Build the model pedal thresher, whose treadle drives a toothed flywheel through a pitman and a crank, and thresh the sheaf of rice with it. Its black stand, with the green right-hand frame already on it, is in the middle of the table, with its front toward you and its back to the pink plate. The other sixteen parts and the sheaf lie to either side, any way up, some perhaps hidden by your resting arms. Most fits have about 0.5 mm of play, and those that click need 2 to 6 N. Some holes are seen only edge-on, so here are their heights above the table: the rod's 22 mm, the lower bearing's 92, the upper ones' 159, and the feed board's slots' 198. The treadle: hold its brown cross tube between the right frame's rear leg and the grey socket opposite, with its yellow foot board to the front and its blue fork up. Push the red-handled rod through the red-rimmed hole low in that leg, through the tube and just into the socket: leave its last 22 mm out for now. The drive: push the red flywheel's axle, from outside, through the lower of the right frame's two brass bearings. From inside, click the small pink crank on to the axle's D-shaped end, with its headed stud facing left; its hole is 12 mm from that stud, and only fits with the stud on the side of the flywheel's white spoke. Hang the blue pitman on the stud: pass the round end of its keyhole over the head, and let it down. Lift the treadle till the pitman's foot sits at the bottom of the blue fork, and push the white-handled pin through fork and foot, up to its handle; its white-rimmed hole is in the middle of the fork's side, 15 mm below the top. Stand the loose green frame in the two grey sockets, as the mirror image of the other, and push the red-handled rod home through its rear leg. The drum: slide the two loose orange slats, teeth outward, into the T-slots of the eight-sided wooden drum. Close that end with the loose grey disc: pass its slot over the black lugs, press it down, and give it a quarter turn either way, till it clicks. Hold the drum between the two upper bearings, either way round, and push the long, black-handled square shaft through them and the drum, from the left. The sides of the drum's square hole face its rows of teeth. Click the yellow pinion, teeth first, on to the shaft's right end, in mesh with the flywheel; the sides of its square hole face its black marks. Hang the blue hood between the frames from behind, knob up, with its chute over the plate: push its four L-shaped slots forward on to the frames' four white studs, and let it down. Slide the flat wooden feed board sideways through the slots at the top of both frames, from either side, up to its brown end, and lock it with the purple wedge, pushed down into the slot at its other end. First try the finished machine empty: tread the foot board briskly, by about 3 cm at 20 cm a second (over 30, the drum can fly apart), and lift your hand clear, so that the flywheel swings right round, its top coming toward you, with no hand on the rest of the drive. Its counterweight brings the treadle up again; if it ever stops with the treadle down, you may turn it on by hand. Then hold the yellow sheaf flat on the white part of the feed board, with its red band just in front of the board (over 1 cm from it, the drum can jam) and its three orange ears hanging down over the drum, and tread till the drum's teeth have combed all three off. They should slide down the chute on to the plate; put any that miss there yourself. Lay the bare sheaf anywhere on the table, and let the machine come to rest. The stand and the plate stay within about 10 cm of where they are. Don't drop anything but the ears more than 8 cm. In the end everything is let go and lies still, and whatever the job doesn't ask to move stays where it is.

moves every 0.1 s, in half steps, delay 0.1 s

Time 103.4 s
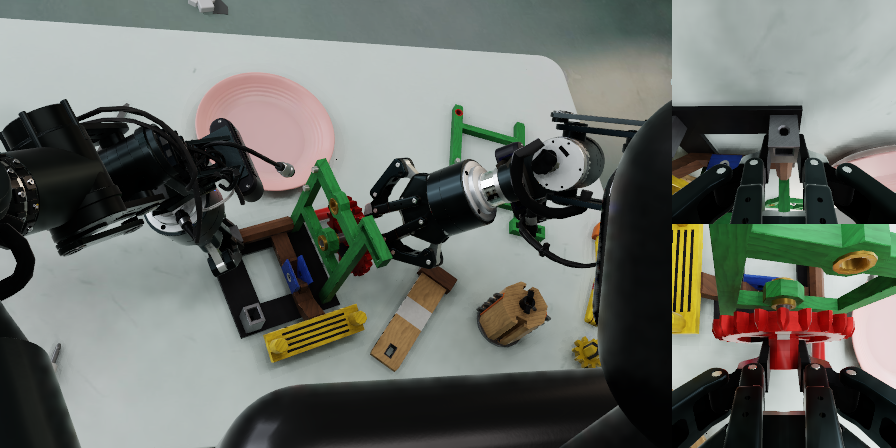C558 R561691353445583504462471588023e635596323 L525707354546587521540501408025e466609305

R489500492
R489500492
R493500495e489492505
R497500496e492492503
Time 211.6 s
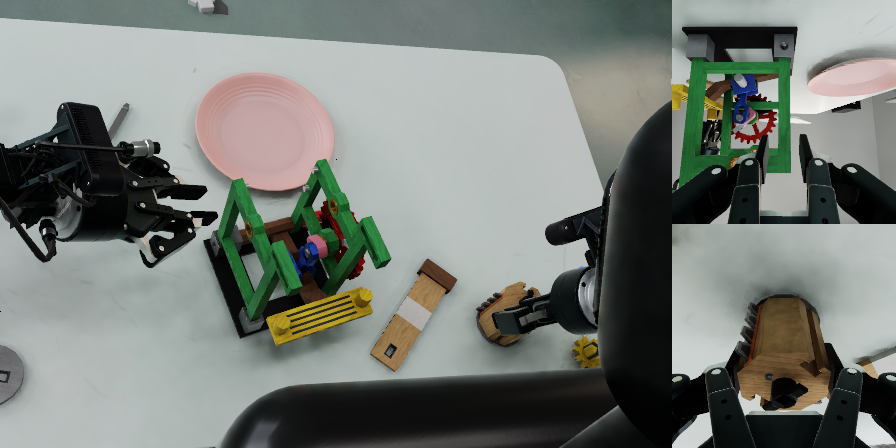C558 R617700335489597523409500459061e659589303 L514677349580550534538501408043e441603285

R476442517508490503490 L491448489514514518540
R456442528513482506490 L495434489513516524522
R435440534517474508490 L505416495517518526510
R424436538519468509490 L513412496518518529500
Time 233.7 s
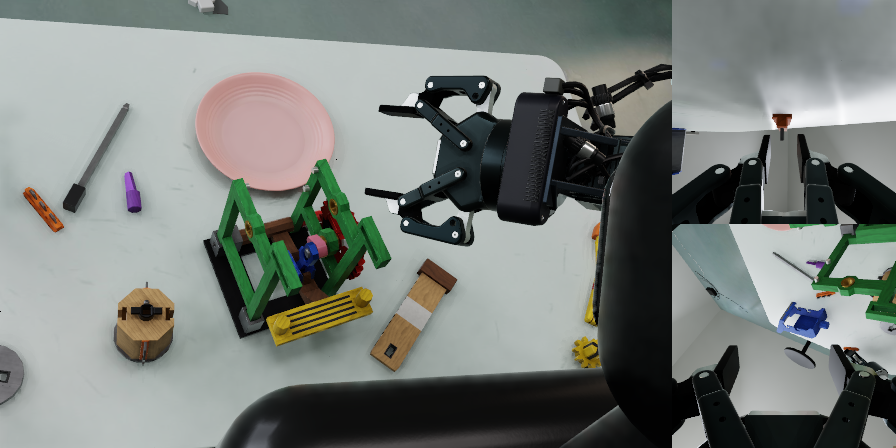C558 R546632343434563541496551414072e646570309 L403706324440549563573500569027e446636234

L500504498498498500473
L500502498500498500485
hold
hold
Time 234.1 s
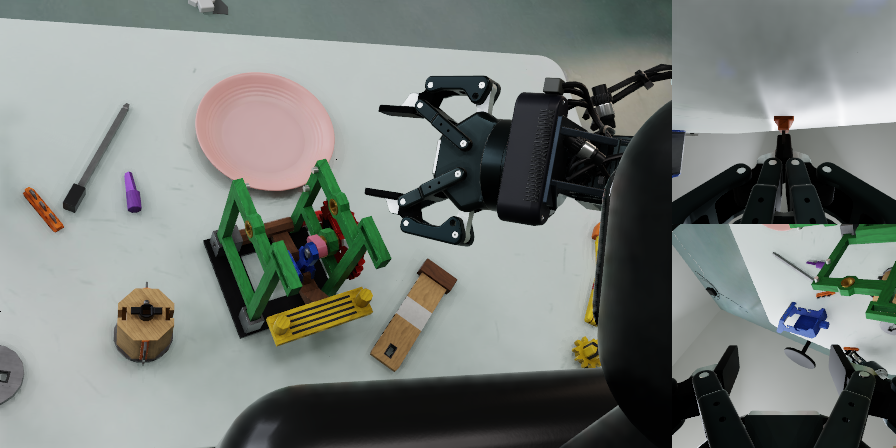C558 R546632343434563541496551414072e646570309 L404707324440550562572500569002e447636234

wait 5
L500476500
L502452502
L521452527501506492499
L538468546502512482499
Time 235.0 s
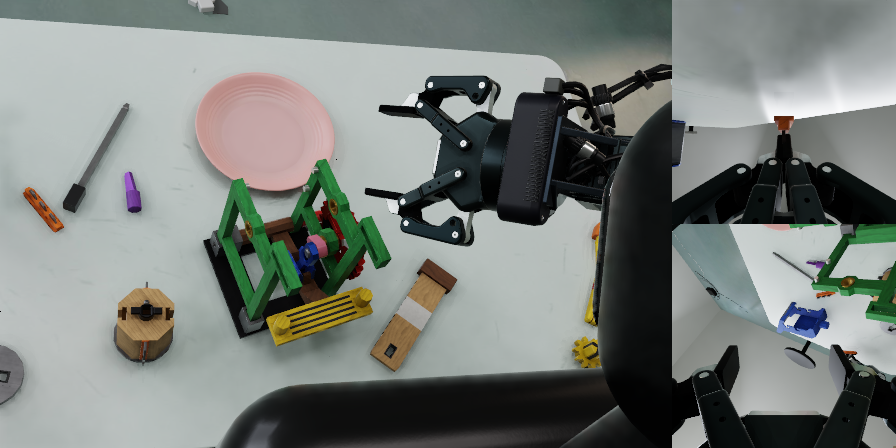C558 R546632343434563541496551414072e646570309 L405701325442552562572498569002e446634233

L533476543504510486499
L535478541502508486499e501504506
L550484545501510480499e501506510
L558480552503512476499
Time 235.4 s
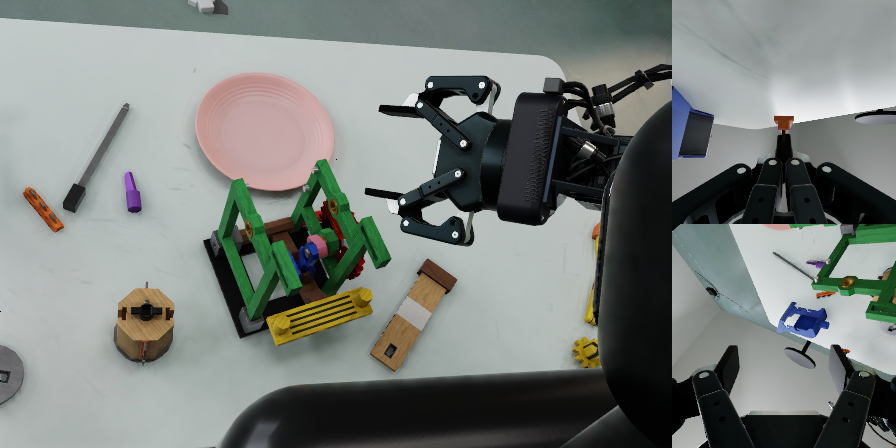C558 R546632343434563541496551414072e646570309 L413697334453558567576487564002e444633235

L534486531500508486499
L537482527496506485499
L555486530491508475499
L548480531497508479499
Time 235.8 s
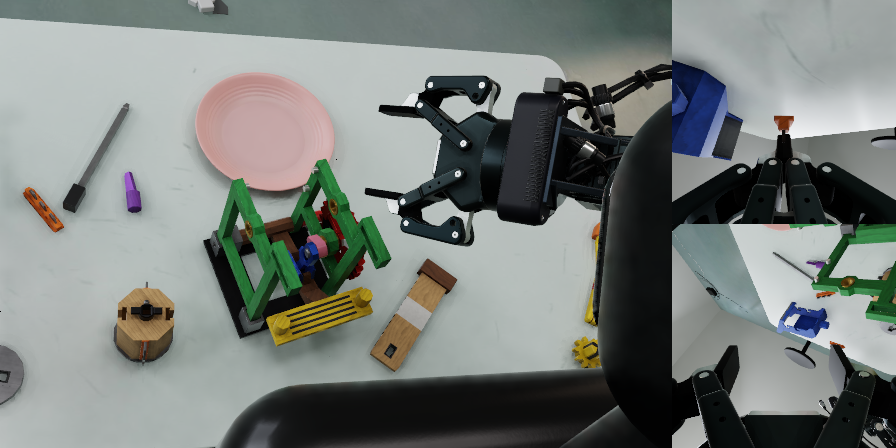C558 R546632343434563541496551414072e646570309 L424696340467567566576477561002e443633238

L542480516491504479499
L554486505484502470499
L550476503484498470499
L543478492480494471499
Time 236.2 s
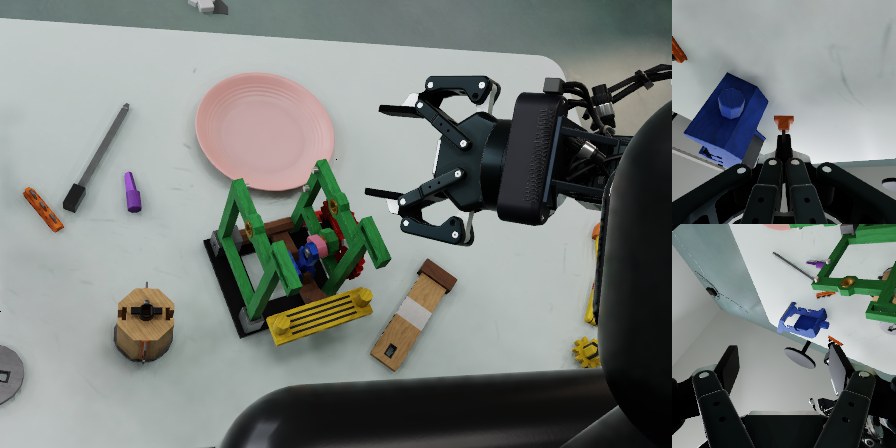C558 R546632343434563541496551414072e646570309 L435694341483579559570467564002e439627243

L533478482479492475499e438372556
L517474478479490479499
L527476479481488477499
L531476480483486476499
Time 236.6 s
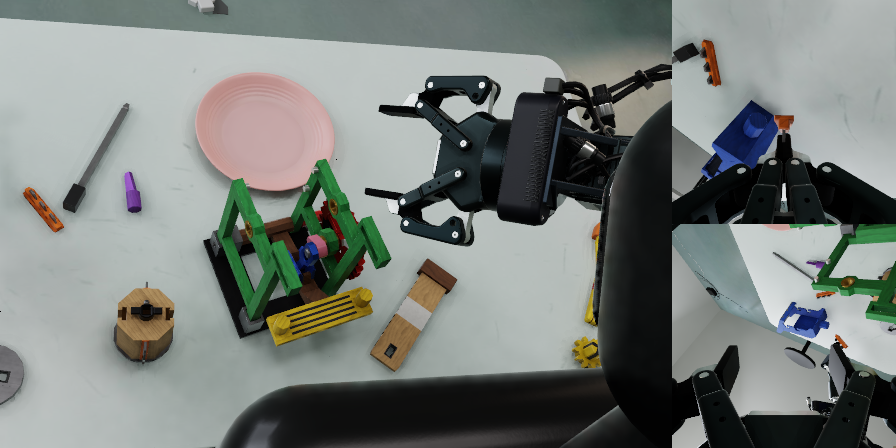C558 R546632343434563541496551414072e646570309 L443691335497590544556465575002e431609251

L535476481483486474499
L539476481483486474499
L542478486485484474499
L548476488486484472499
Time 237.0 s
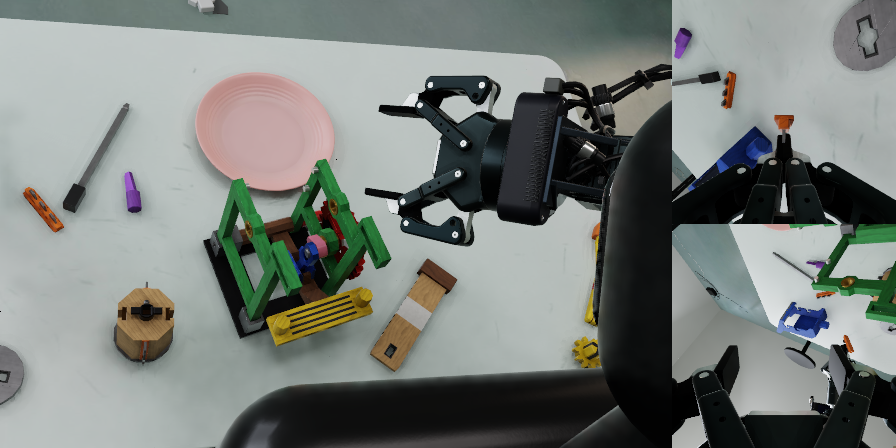C558 R546632343434563541496551414072e646570309 L453688330513594533539465585002e430598257

L554476489486484472499
L555476493486486472499
L561478494484486472499
L565478497484486472499
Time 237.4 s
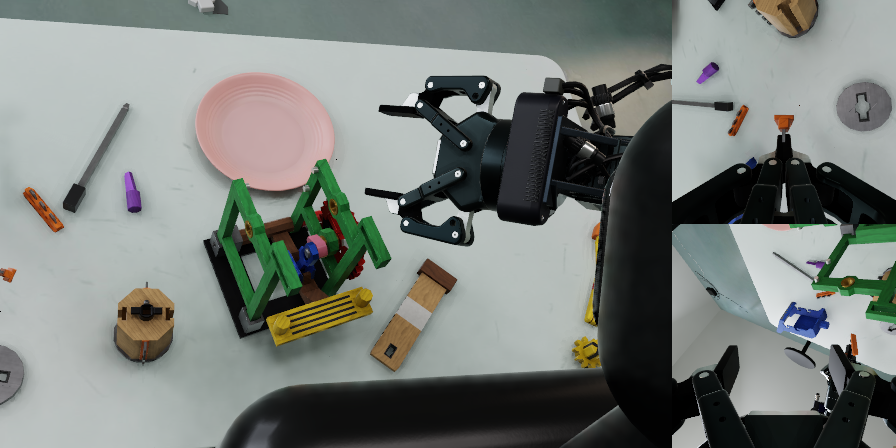C558 R546632343434563541496551414072e646570309 L466684327531592524520469593002e430593261

L540484501492492485499
L540488499490492487499
L562488490483486478499
L545490496488492484499
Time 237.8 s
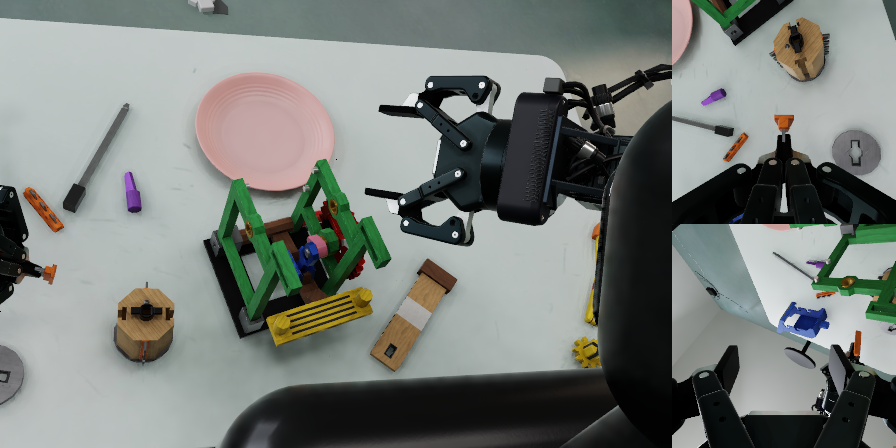C558 R546632343434563541496551414072e646570309 L477681326543589518507477597002e432589266

L541496493485492490499
L550498489482488487499
L545498492485492490499
L536504487485492494499
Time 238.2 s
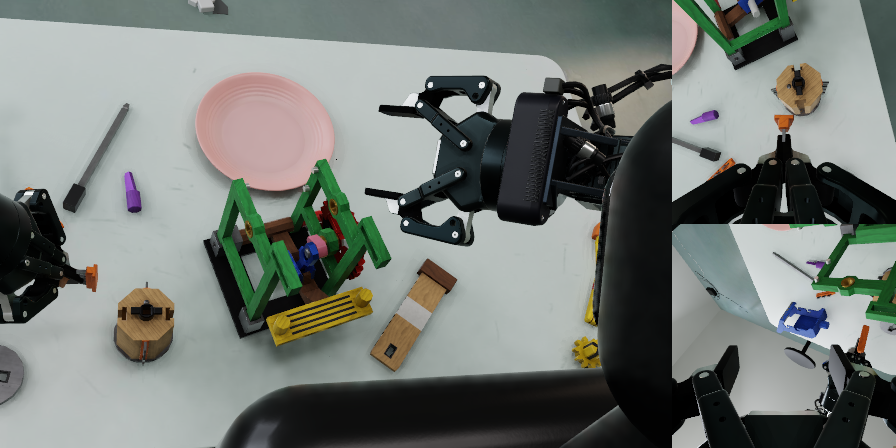C558 R546632343434563541496551414072e646570309 L485680325549587512498487599002e433588271

L530508486484492496499
L526508485486494498499
L515506490492496499499e511486520
L509508493e510486517
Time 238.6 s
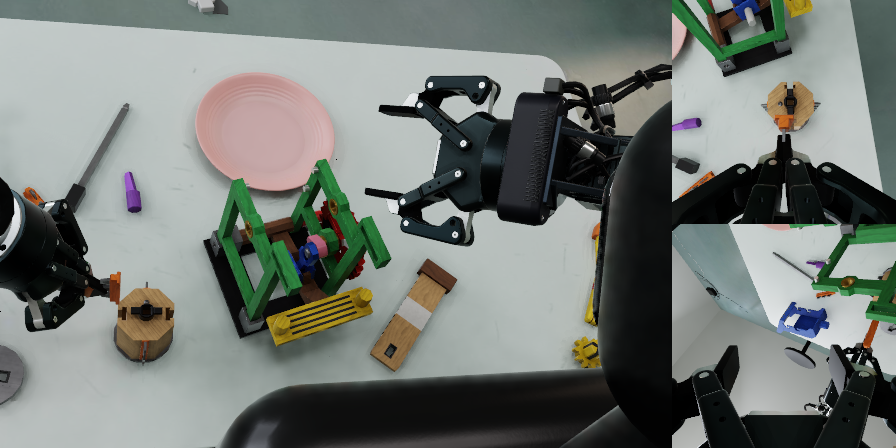C558 R546632343434563541496551414072e646570309 L490682322550586507492497600002e435588275

L503512496498500502499
L504514497
L502516498498500500499
L503516494496498499499
